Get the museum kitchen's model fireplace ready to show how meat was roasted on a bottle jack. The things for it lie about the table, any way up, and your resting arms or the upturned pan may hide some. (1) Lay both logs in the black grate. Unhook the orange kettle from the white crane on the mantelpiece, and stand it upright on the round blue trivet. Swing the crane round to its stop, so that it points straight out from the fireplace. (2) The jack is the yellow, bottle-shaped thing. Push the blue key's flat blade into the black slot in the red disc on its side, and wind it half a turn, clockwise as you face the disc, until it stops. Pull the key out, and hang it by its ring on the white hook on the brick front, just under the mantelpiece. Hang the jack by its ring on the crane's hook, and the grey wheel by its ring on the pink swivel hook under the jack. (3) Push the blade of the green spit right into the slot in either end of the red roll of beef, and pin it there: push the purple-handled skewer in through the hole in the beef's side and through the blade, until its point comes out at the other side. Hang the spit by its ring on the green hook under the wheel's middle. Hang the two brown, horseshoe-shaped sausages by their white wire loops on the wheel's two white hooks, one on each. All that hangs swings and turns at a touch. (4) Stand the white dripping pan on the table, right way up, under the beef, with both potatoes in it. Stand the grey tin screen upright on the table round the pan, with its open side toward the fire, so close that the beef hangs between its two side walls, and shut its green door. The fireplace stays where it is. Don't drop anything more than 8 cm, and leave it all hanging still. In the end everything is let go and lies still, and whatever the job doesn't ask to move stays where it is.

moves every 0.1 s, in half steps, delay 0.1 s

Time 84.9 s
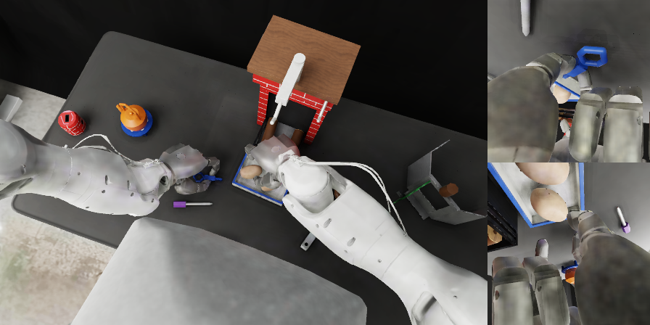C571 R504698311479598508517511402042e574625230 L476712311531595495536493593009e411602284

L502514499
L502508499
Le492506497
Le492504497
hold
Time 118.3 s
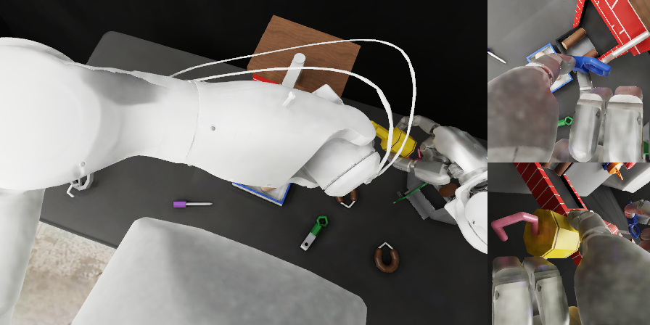C571 R572652309443574535454506412044e596571213 L529645312468561572587548498009e456561280

L510500513
L507506512
L504510509
L504510509
L504512509
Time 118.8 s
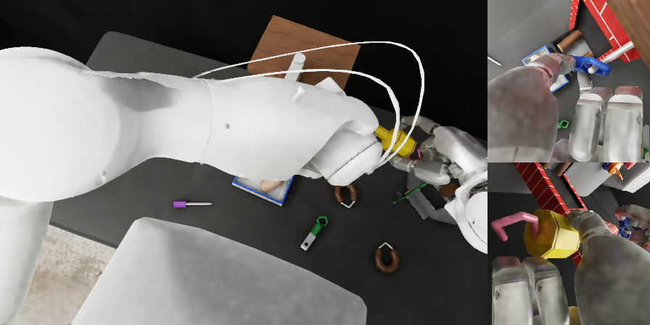C571 R572652309443574535454506412044e596571213 L531646316468561573588548498009e459560278

L502512506
L501506502e508498494
Le507494495
hold
hold
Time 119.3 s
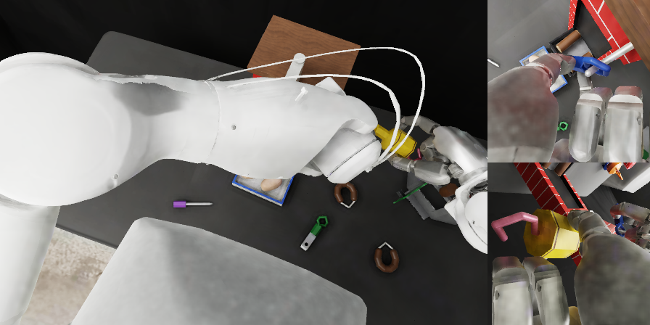C571 R572652309443574535454506412044e596571213 L531648317468561573587549498009e461561278

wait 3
L500500500500500500521
L500500500500500500521
L500500500500500500514
hold
hold
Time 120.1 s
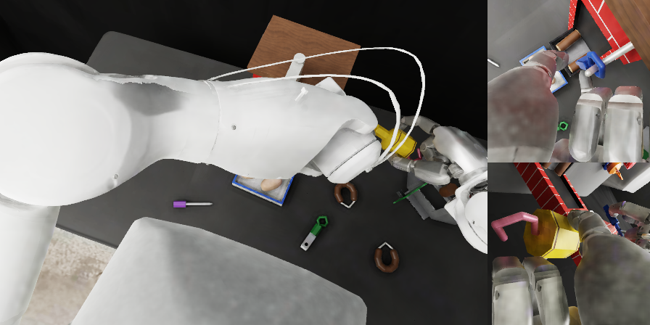C571 R572652309443574535454506412044e596571213 L531648317468561573587549498023e461561278

hold
hold
L508486483
L518470466
L518470466
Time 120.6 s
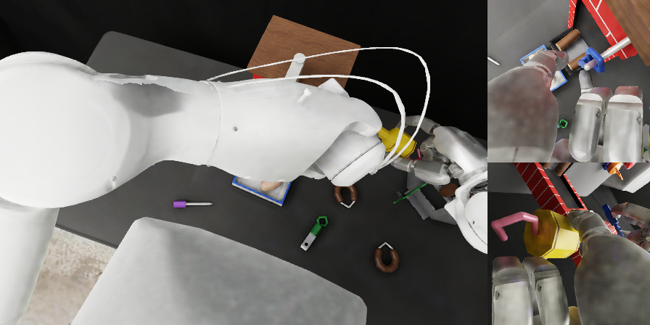C571 R572652309443574535454506412044e596571213 L533646314468561573587548498023e461560277

L512476473
L506488484
L500498496
hold
hold
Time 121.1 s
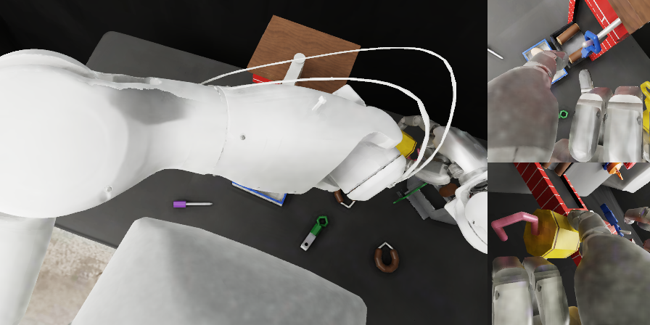C571 R572652309443574535454506412044e596571213 L535642310468561573587548498023e462557275

hold
hold
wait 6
R483492481505500511490 L482494477503500492500
R466484462510498524490 L464488457504500483500
R435474454519498540490 L432476442501494467500
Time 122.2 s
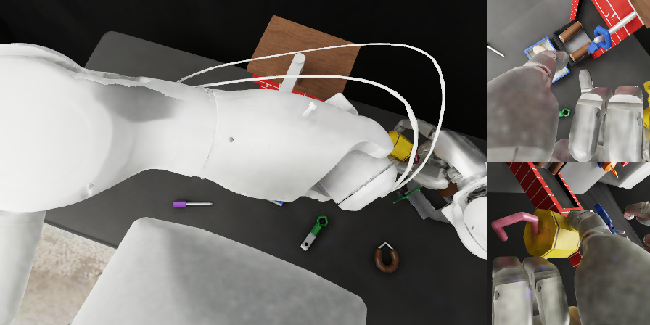C571 R569651306439570536454505411044e597573210 L532641306471561573589545498023e456556277

R407466451525498552490 L406472429496488456500
R394464456525498559490e520574456 L394476445479476452500
R389464465525498559490e510584478 L390484456464470452500
R385470475524498557490 L400494475454464463500
R378470485524498555490 L414502493447460473500
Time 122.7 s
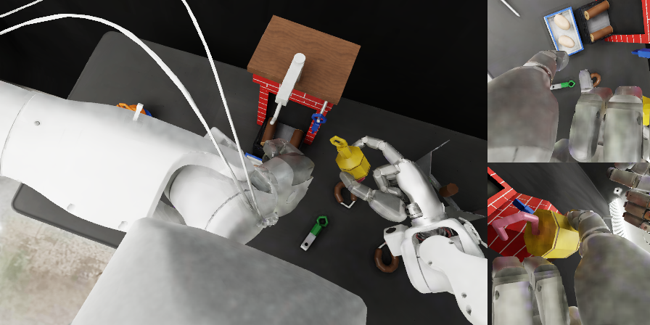C571 R544641295414522545454503411044e601591201 L506637291486582556599509512023e417558282

R380476495521498554490 L427510507445458478500
R374474502522498556490e435688485 L436514514445458482500
R382478509520500552490e416676492 L443516524445458484500
R397482514516502548490e400658495 L446516532446456486500
R431492512507498527490 L450516537447454488500
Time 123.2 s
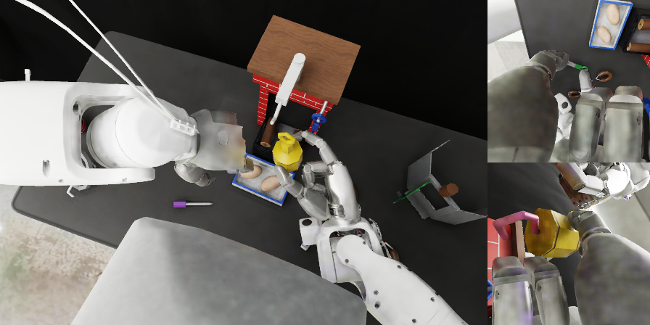C571 R516634296414474543455501411044e590627200 L487640294491600501588508546023e391569275

R460494513504498515490 L451518543447452488500
R482494508503500507490e470532496 L451520547449452487500
R494498501 L452518551451450486500
L454516555453450487500
L451518558453450487500
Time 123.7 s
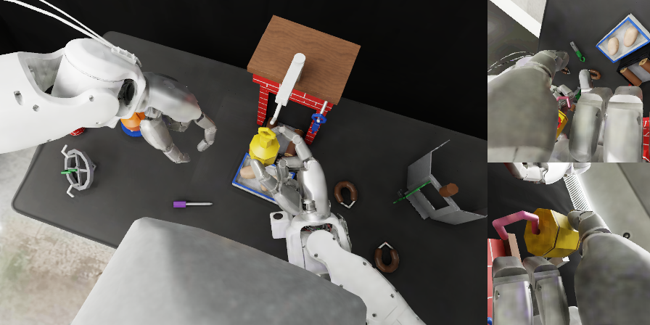C571 R509633298417464542455499411044e579640199 L474646306514588454562528573023e383576271

Re481520480 L449516559454448485500
Re476526475 L449516559455446482500
L446516556457448481500
L444514552458448483500
L449510544462454483500
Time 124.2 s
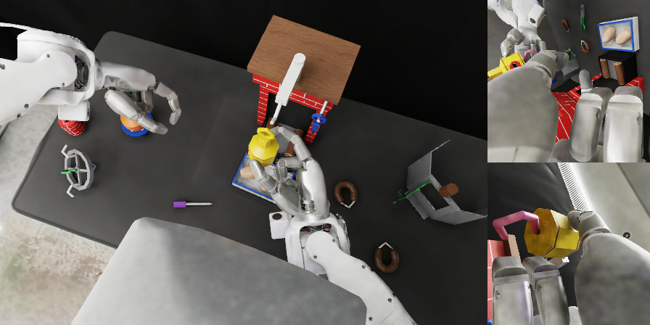C571 R508633298417464542455499410044e577642197 L460650321554558439530554578023e380581269

Re475522478 L454510535470462485500
Re473524477 L467506525480472489500
L477506517486480493500
L488502507495490498500
L496502502
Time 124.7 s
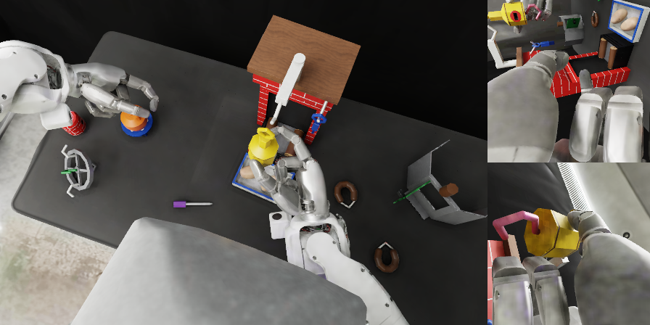C571 R508633298417464542456499410044e575645195 L451652328576538447516568571023e378584267

hold
hold
hold
hold
hold
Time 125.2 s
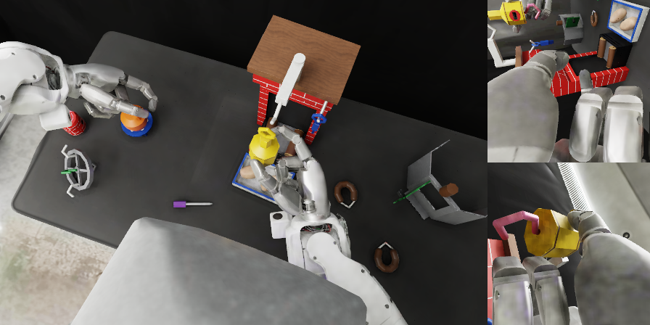C571 R509633298417464542455499411044e574645194 L450652328576538447516568571023e377584266

hold
R505502511
R511504519
R511502519
R508500518e480514500
R507502517e475518498
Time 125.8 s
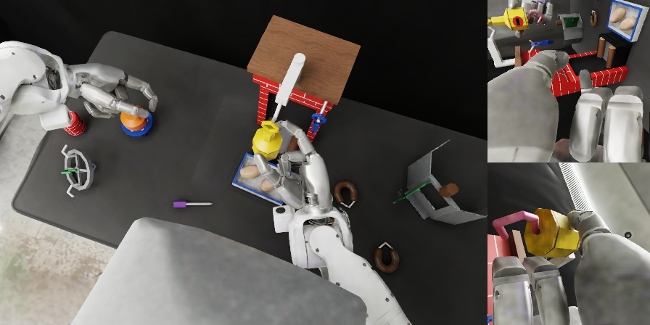C571 R510633301417464542455499411044e573646196 L450652328576538447515568572023e377584266

R506510513
R505510511
R505508511
R504508509e480512498
R503508507e476516495
